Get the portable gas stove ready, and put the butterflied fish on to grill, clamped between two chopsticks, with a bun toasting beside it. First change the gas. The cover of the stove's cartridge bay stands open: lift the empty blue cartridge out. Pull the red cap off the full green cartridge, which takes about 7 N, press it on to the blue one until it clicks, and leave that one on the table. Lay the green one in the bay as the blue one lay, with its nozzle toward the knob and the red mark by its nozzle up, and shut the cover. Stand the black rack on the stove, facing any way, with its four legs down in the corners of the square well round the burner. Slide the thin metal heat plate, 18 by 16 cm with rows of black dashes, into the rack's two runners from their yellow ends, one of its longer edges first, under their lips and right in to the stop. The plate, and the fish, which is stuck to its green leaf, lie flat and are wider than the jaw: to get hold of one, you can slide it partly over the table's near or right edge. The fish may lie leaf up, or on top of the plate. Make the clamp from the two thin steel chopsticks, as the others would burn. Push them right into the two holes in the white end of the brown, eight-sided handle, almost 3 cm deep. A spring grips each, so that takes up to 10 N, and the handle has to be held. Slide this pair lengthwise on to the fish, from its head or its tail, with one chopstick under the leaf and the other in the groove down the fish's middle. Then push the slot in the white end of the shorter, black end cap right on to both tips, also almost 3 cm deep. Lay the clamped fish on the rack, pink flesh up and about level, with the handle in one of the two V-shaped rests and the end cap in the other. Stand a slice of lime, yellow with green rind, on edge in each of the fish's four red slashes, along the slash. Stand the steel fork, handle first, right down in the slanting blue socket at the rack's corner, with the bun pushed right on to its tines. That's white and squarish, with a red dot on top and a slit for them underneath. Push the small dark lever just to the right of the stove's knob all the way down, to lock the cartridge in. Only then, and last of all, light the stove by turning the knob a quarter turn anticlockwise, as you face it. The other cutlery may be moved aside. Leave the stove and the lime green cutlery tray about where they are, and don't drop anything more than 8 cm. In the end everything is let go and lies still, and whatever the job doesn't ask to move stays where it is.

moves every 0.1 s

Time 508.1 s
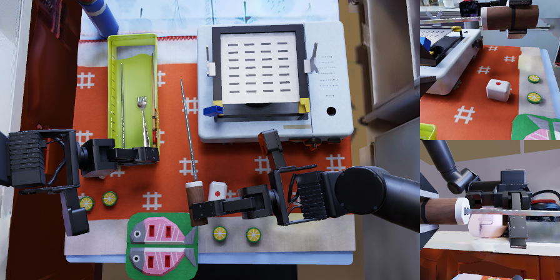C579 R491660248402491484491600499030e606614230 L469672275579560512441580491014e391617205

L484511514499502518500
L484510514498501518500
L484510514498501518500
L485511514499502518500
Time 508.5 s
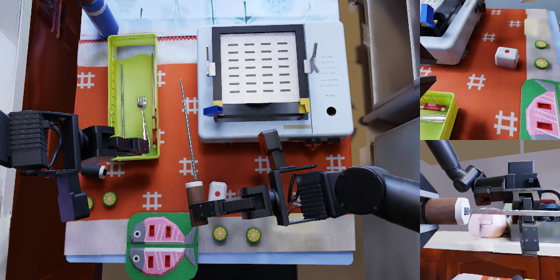C579 R491660248402491484491600499030e606614230 L462677279560579508421561490014e392616213

L485511514499502518500
L487510514498501518500
L487510514498501518500
L487510514499502517500
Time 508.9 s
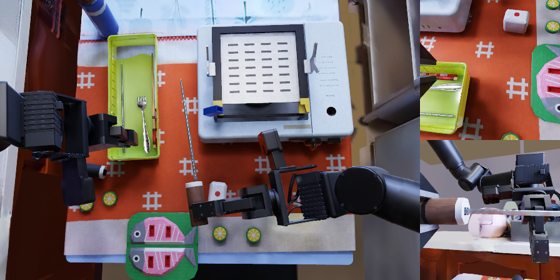C579 R491660248402491484491600499030e606614230 L455682284537593505408537490014e395615220

L487510514499502517500
L486511514498501518500
L487510514498501518500
L487510514498502518500
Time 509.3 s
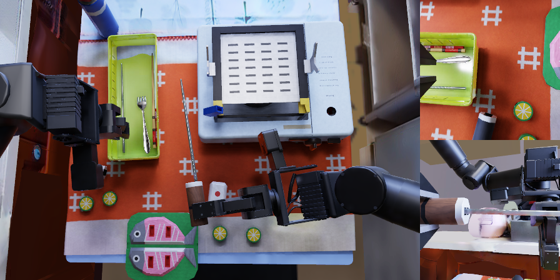C579 R491660248402491484491600499030e606614230 L448687289511599501401511491014e400615228

L487513514498502518500
L487516514498501518500
L493519509499501511500
L499518504500501504500
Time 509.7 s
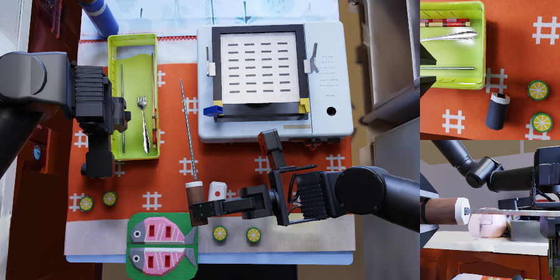C579 R491660248402491484491600499030e606614230 L444694293492600499401492492014e407616235

L499516501
L499514501500500502500
L499511500
L501509500
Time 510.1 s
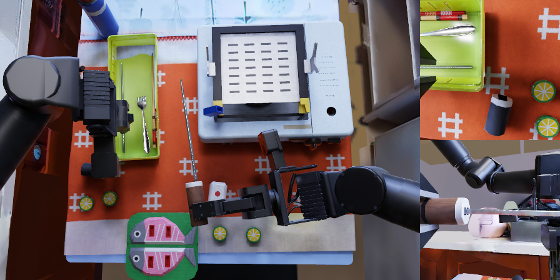C579 R491660248402491484491600499030e606614230 L443699294490599499401490492014e409617236

L500508500
L500507500
L500506500
L500507500500501501500
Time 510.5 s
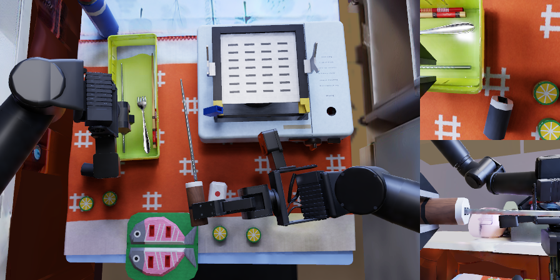C579 R491660248402491484491600499030e606614230 L443702294489599499401489492014e410618236

L500506500
L501503500
hold
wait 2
L500506501
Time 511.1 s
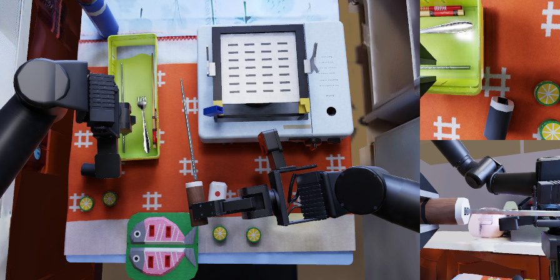C579 R491660248402491484491600499030e606614230 L443703294489599499401489493014e411618236

L500510502
L501511501
L501508501
L500507500
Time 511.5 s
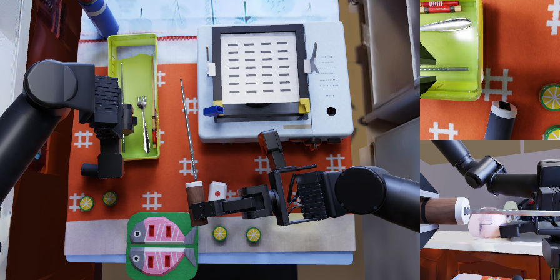C579 R491660248402491484491600499030e606614230 L443707294489599499401489493014e413618237

L500506501
L500506501
L501505501
L500505500
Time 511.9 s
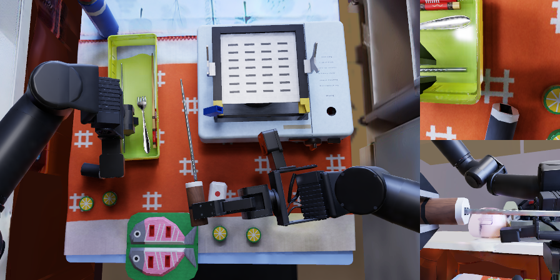C579 R491660248402491484491600499030e606614230 L443709294489599499401489493014e414618238

L500503500500499500486
L500501500500499500486
L499501499500500500493
hold
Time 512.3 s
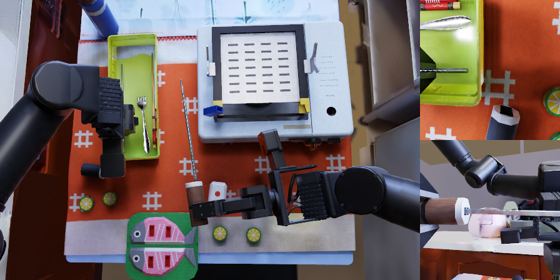C579 R491660248402491484491600499030e606614230 L443710295489599500401489493005e414618238

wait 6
L500478499
L500455499
L506451502502499492496
L510459500502499486496
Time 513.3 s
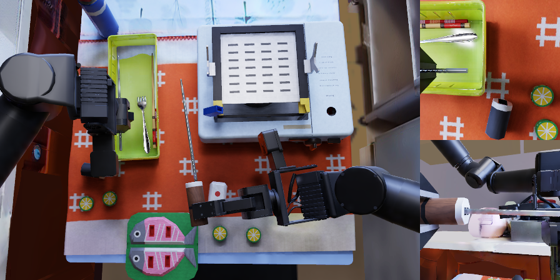C579 R491660248402491484491600499030e606614230 L446695294496600499400496492005e408617235

L510472496502499483496
L512480496503499482496
L513484494503499482496
L514484494502499482496
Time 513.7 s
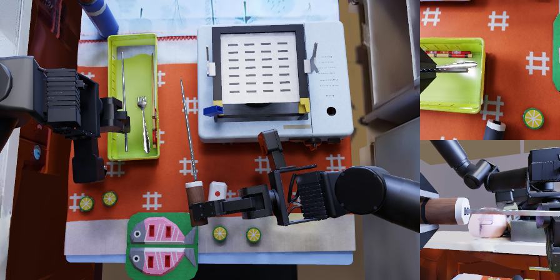C579 R491660248402491484491600499030e606614230 L451687292522597503403522491005e401615229

L514484493502499482496
L513484494502499481496
L513484494502499481496
L512484495503498482496
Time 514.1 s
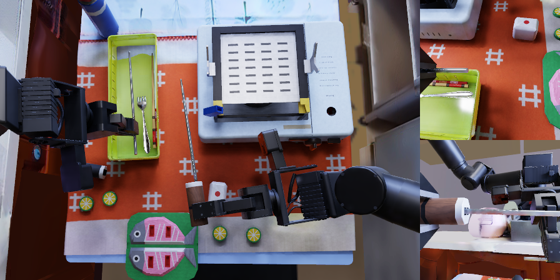C579 R491660248402491484491600499030e606614230 L458680289548587507413548491005e397615223

L513484494503499482496
L513485493502499482496
L513485494502499482496
L513485494502499482496
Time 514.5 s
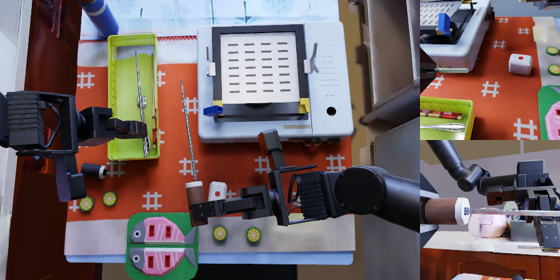C579 R491660248402491484491600499030e606614230 L464674287569571510429570492005e395616218

L514484494502499482496
L514484494502499482496
L515484494502499482496
L515484494502499481496
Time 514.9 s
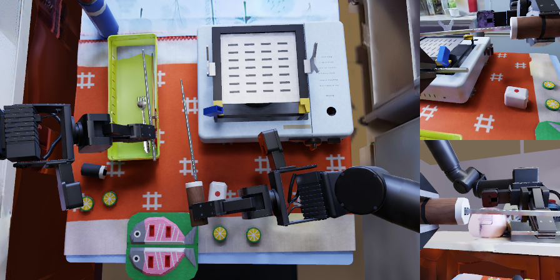C579 R491660248402491484491600499030e606614230 L470667284586550513450587494005e395619213

L515484494502499481496
L514485494502498482496
L518486494502498482496
L521487493502499483496
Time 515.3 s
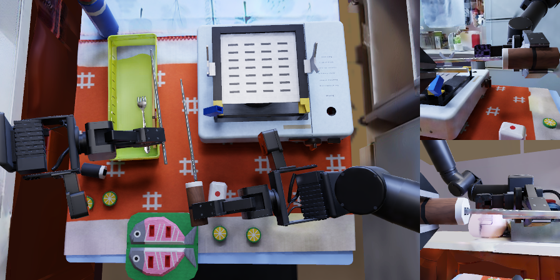C579 R491660248402491484491600499030e606614230 L476661282595526516474597496005e398622209

L515492496501500490496e504505497
L513498498500500497496
L514500498
L516499498
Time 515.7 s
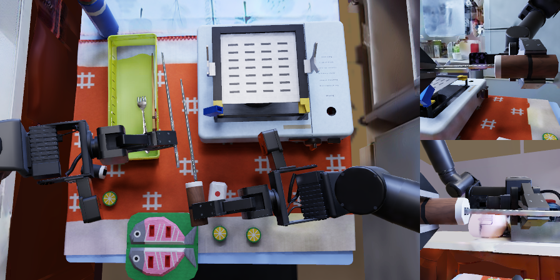C579 R491660248402491484491600499030e606614230 L481661280596521516479598496005e399624208

L513499498
L508498496
L505498494
L503498494
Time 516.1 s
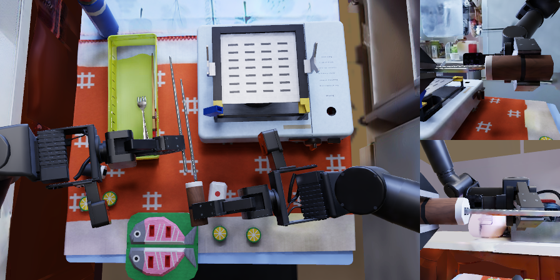C579 R491660248402491484491600499030e606614230 L484661278597521516480598496005e400625206

L502498495
L502498495
L502498495
L501498497
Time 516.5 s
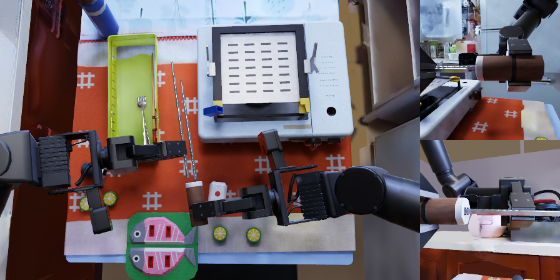C579 R491660248402491484491600499030e606614230 L485661276597521516480598496005e400626204

hold
L500498501
L500498502
L500498502
L500498501
L500498501
L500498502
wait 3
L502498500
L504497497
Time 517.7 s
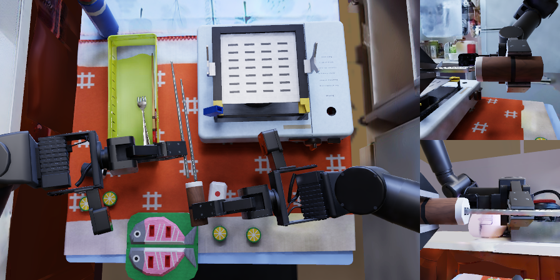C579 R491660248402491484491600499030e606614230 L485660276597521516480598496005e400626204

L504497495
L503499495
L501500495
L501500495
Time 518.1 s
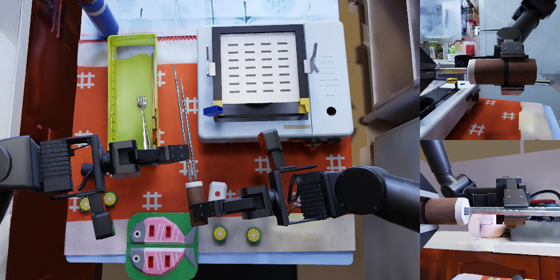C579 R491660248402491484491600499030e606614230 L486660274597520516480598496005e400626202

L501500494
L501500493
L501500493
L501500495
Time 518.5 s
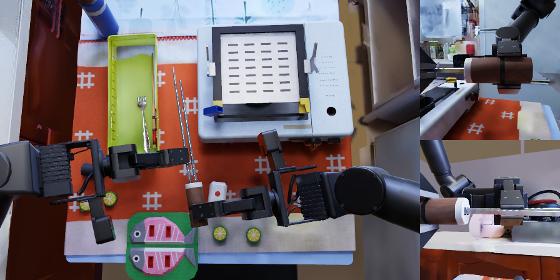C579 R491660248402491484491600498030e606614230 L486660272596521516480598496005e399626200

L502499497
hold
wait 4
L501500495499500499496
L502501491498501498496
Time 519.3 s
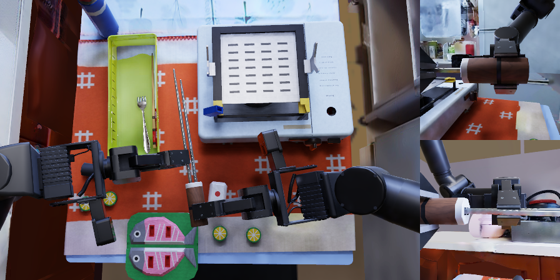C579 R491660248402491484491600498030e606614230 L487660272597520516480598496005e399626200

L502501487
L503501486
L502500487
L502500489
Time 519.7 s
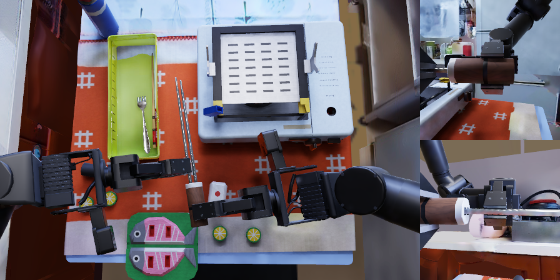C579 R491660248402491484491600498030e606614230 L487660267597520515481598495005e398625197

L502500490499500500496
L502500491
L502500491
L502500489
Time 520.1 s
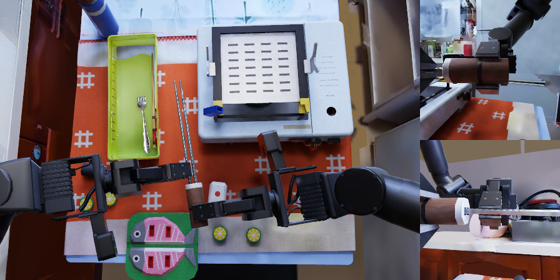C579 R491660247402491484491600498030e606614230 L487661266596520517480598494005e398625195

L503500489
R500499503 L503500491
R500499504 L503500492
R500499504 L503500492499502499496
R500499504 L503500492499502499496
R500499504 L503500492
R500499504 L503500492
R500499504 L503500492
R500499504 L503500492
R500499504 L502501492
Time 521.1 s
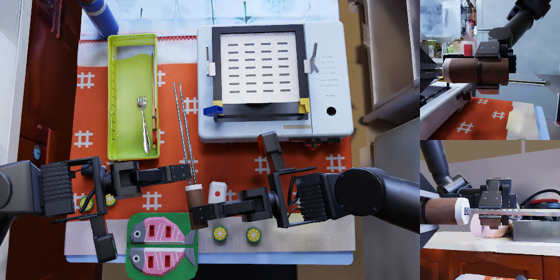C579 R491660247402491483491600498030e606614230 L487661265596520517480598494005e398625194

R500499504 L501502492499503499496
R500499504 L501502492498503499496
R500500505 L501503492497502500496
R500500505 L502502492499502500496
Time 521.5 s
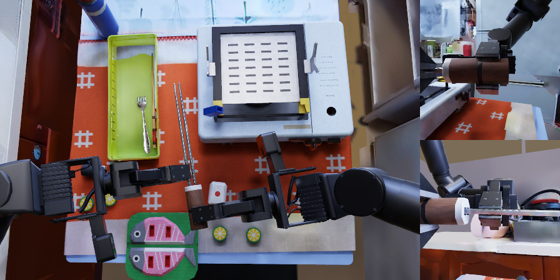C579 R491660247402491483491600498030e606614230 L487661265597520517481598494005e398625194

R500500505 L502502491
R501500505 L502502490
R501499505 L502502489498502500496
R501499506 L502502490
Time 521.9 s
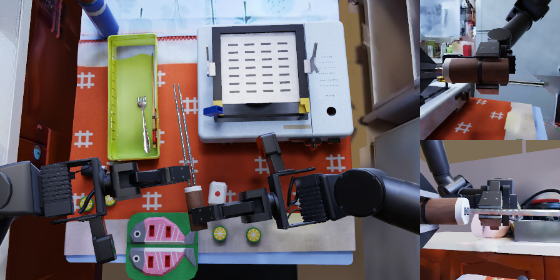C579 R490660246402491483491600498030e606614230 L487661265597520517481598494005e398625194

R501499507 L503502490
R501499507 L503502491
R501499507 L503502491
R501499507 L503502491
R501499507 L503502491
R501499507 L503502491
R501499507 L503502491
R501499507 L502501494
R501499507 L501501497499501500496
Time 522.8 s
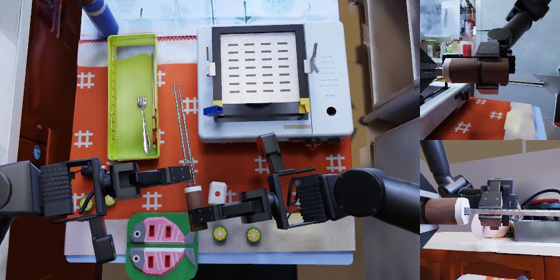C579 R490660246402491483491600497030e606614230 L487661265597520516481598493005e398625194

R501499507 L500501499
R501500507 L500501501
R501500506 L499501502500500500496
R501500505 L498500503
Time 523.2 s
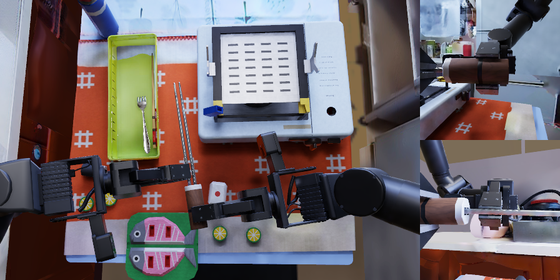C579 R490660247402491484491600498030e606614230 L487661265597520516481598493004e398625195

R501500504 L498500503
R501500504 L498501502500500500514
R501501503 L498502501500500500510
L499502500500500500507
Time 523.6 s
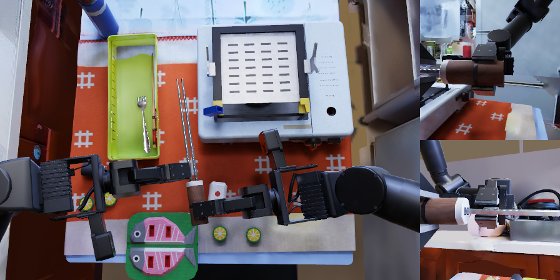C579 R491660249402492485492600499030e606614230 L487660266597519516482598493013e398625195

R499498498 L499502501
R499498497 L499501501
R499498497 L499501501
R499498497 L499502501
R499498497 L499502501
R499498497 L499501501
R499498497 L499502501
R499498498 L499502501
L499502501
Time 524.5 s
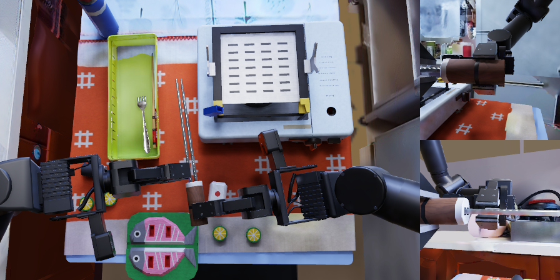C579 R491660248402491484491600499030e606614230 L487660266597519516482598493013e398625195

L499502501
L499502501
hold
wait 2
L487501493500496500512
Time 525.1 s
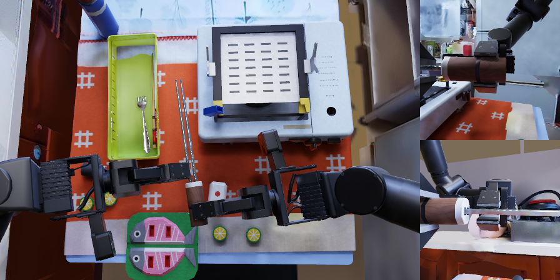C579 R491660248402491484491600499030e606614230 L486660266597519517482598494015e397625193

L474502485501492500512
L474505482500493500509
L485511475500489500500
L491516470502483499500
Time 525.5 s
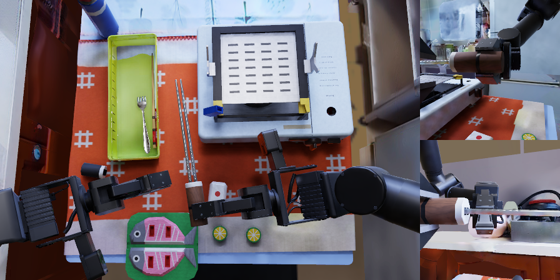C579 R491660248402491484491600499030e607613230 L478663261593517533483598495025e395620180

L498513472499489498500
R511503495504496494490 L498514472498489498500
R522505491508492488490 L494514474502483499500
R518502496506495491490 L498512475499488499500
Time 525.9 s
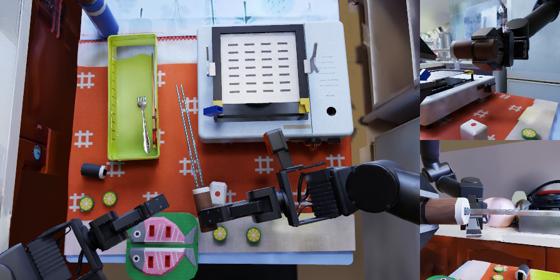C579 R495661246402502478501600504030e610610230 L476668251585515550486599493025e400617160

R517501496506495491490 L498512474499488498500
R522504490508492488490 L494514475502483499500
R517502496506495492490 L498513475499488498500
R517502496506495492490 L498511476499488498500
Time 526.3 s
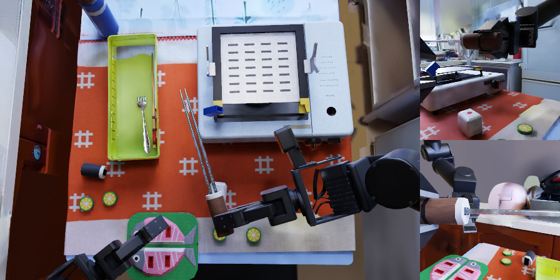C579 R503663242407519470515598515030e615603230 L474673242574512566489599494025e410613145

R523505491508492487490 L494514474502483499500
R517502496506494491490 L498513476500488498500
R516501496506494492490 L498514476499488498500e520490481
R523504491507492488490 L493515475502483499500e526490480
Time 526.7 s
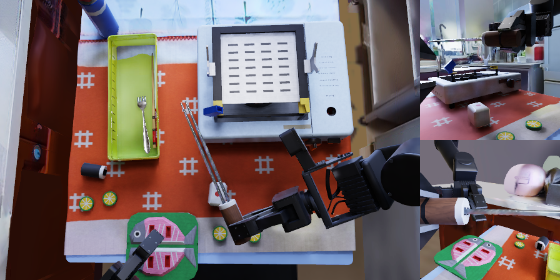C579 R510664240413534464527593524030e618598230 L472677235561508579492600496025e419610137

R517502495505495492490 L499514475499489498500
R516502496506495491490e507493495 L499514476499488498500
R523505491508492487490e508491494 L494515474502483499500
R516501496506495492490 L499514477499488498500e514496493
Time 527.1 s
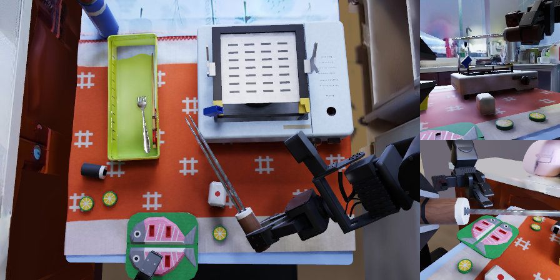C579 R518666237423550460537586535030e621594229 L470683225544506589495600496025e430608131

R516501496506495492490 L498514478499488499500e509499497
R523504493508492488490 L495515474502485499500
R516501495506495492490 L500513478500489498500
R516502495506495492490 L498514479500487499500
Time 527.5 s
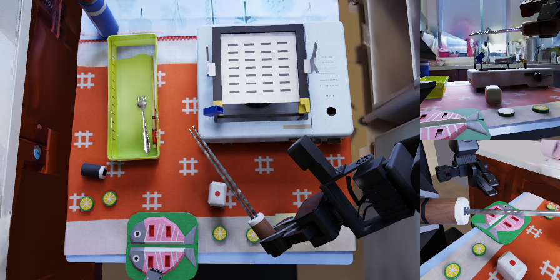C579 R526667234435565459546575547030e623590228 L468687216526502597497600498025e436609130

R523504492508492488490 L493515474502483499500e516508503
R516502495505494491490 L498513480500488498500e502508505
R514501496505495492490 L502516483500491499500
R520504493507494489490 L497521480502486499500
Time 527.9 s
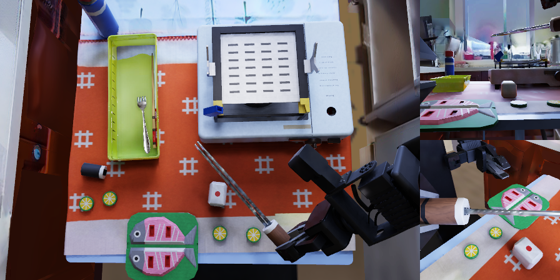C579 R533668232448576460551565557030e624588228 L467693208509500600499600500025e441612132

R516502493506494492490 L500521481500488499500e517517512
R514501495504495493490 L503525494500494500500e504523519
R514502496504495492490 L507528501
R512502496504496494490 L506527505501500500500
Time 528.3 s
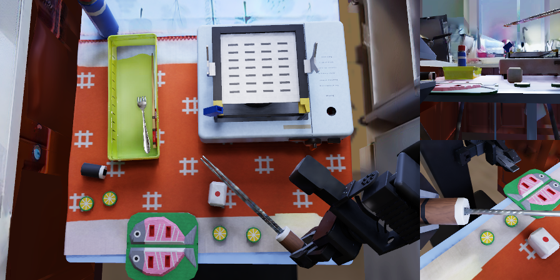C579 R540669230461584462553554565030e625586228 L468704204501500600500600500025e446621140

R509502496504497495490 L504522504500499499500
R509502497503497495490 L503518503e501518521
R509501496502497496490 L501510503e495512514
R509501497503497495490 L503503503
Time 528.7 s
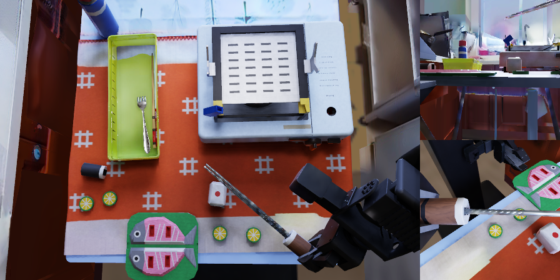C579 R543670229468588465554548569030e625586228 L469709205500500600501600500025e447626145

R508501496503497495490
R506501497502497497490
R505501497502498497490
R506501498502498497490 Le492504505
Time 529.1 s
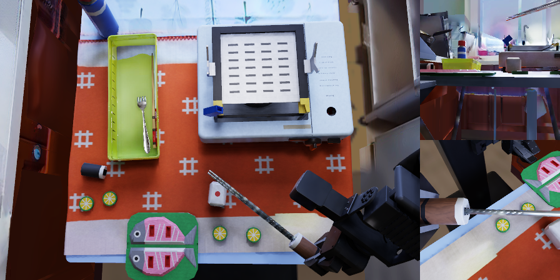C579 R546670228474591467554542573030e625585228 L468709205499501600500600499025e447626145

R506501497501498497490 Le491504505
R506502498502498497490 L503499502
R503501498 L502499502
hold
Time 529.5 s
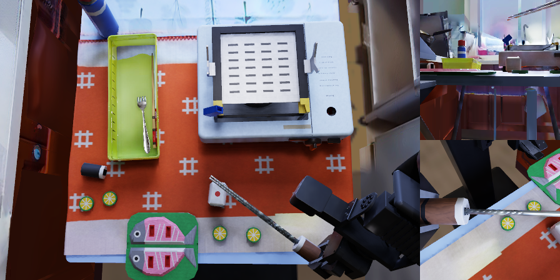C579 R548671227477592468553539575030e625585228 L469709205500501600500600499025e444627146

hold
hold
L499500508
L499500515
L499500516
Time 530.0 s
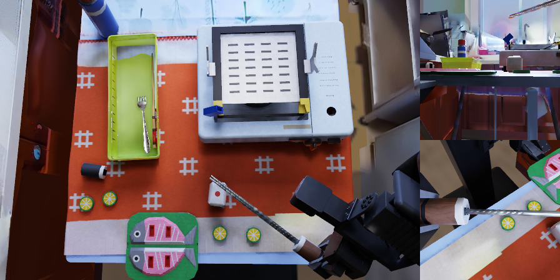C579 R548671227477592468554539575030e625585228 L469709208500501600501600499025e444627147

L500500509
L500500507
L500500508e493504506
L499500509e492505507
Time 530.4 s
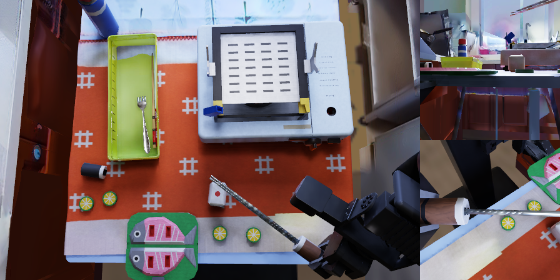C579 R548671227477592468554539575030e625585228 L468709211499501600500600499025e443628148

L501500508
L500500507
L500500507
L500500507
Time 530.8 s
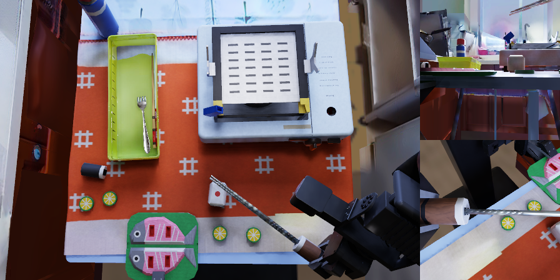C579 R548671227477592468554539575030e625585228 L468709214500500600501600500025e441629149

L500500504
L500500502500500500474e496503505
L500501501500500500474e496503504
L502499501501501500484
